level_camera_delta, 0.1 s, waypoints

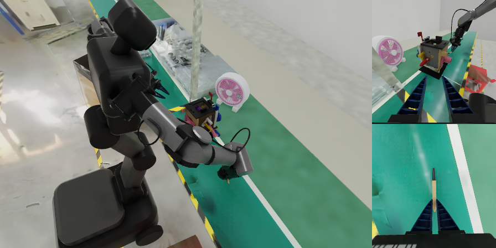R 228 1055 623, -4 96 26, 98 -1 18, 8. L -106 882 1064, 84 27 -47, -48 -2 -87, 38. Camera 1081, 1 73 69, 100 -1 0

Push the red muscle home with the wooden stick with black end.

R498502498500501501492 L500500501501500500501
